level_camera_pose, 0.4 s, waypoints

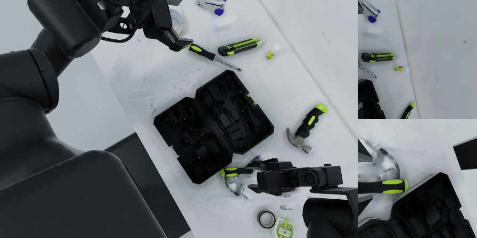R 216 802 -39, -52 85 -4, -7 0 100, 46. L 27 615 345, 82 55 18, 22 -1 -98, 107. Camera 859, 0 99 16, 100 0 0
R554701240448585496493500600046 L507654336582555518522499402107

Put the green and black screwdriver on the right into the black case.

R553705244448585495492500600045
